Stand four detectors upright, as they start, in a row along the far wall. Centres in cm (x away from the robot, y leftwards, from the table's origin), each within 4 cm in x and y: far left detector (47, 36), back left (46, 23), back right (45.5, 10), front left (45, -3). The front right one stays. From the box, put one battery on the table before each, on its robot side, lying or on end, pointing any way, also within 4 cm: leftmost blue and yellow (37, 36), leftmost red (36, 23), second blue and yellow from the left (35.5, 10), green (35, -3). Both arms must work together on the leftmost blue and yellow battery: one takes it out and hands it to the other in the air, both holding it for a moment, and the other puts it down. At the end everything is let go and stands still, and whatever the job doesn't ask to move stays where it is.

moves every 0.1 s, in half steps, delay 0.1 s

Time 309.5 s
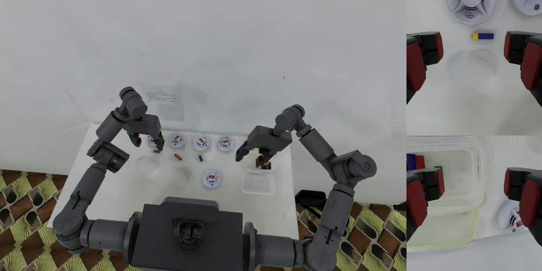C558 R566803402474597502404474507106e629707341 L432795420501600507597501477106e395728375

R496518496500502502500
R493510493500506502500
R489504491500512500500
R485502485498516500500
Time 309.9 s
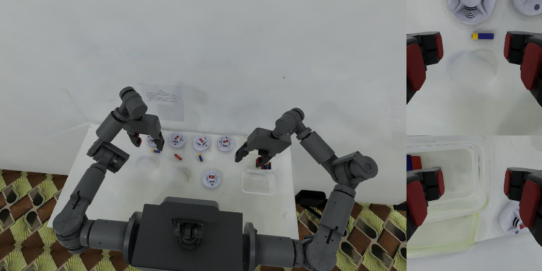C558 R565806402474596504404473510106e631708341 L432795420501600507597501477106e395728375

R491490489498510498500
R500500500500500500500
R500500500500500500500
hold
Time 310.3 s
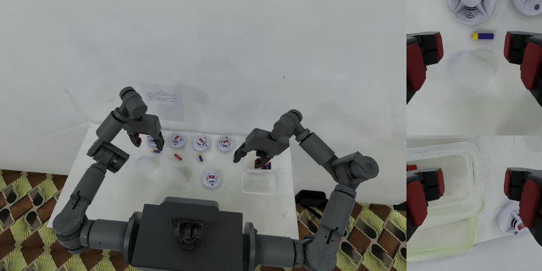C558 R564805400474596504405474514106e631707340 L432795420501600507597501477106e395728375

hold
hold
hold
R500488500
R502476500
